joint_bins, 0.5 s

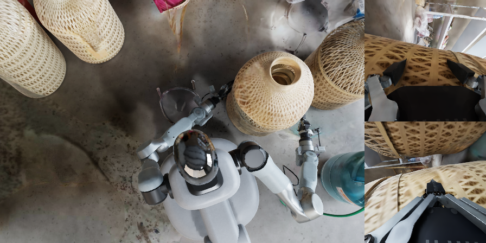R joints -127 65 62 87 141 -21 -33, 129 -648 314, 90 -36 -27, -21 19 -96, 0. L joints 30 -85 48 -69 -126 0 8, 413 -344 309, 39 -91 -15, 15 -10 98, 92. Camera 6 -6 1963, 18 1 -98, -32 -94 -7

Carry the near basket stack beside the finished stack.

119 119 130 109 132 111 112 0 122 142 123 122 122 141 129 255
